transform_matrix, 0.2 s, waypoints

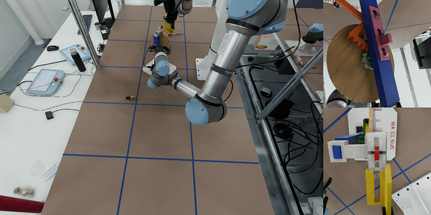R 349 21 400, -21 17 -96, -60 -80 -1, 5. L 441 121 322, 14 -97 -18, 97 10 20, 27. Camera 383 1114 1006, 2 -57 -82, -100 -4 0
right matrix: 0.772 -0.599 -0.211 0.349 -0.575 -0.801 0.169 0.021 -0.271 -0.009 -0.963 0.400; gripper: 0.005
left matrix: 0.179 0.974 0.140 0.441 0.199 0.103 -0.975 0.121 -0.963 0.203 -0.175 0.322; gripper: 0.027

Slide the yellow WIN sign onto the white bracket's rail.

right matrix: 0.772 -0.600 -0.211 0.352 -0.575 -0.800 0.169 0.018 -0.270 -0.009 -0.963 0.399; gripper: 0.000
left matrix: 0.180 0.974 0.139 0.441 0.200 0.103 -0.974 0.121 -0.963 0.203 -0.176 0.322; gripper: 0.026
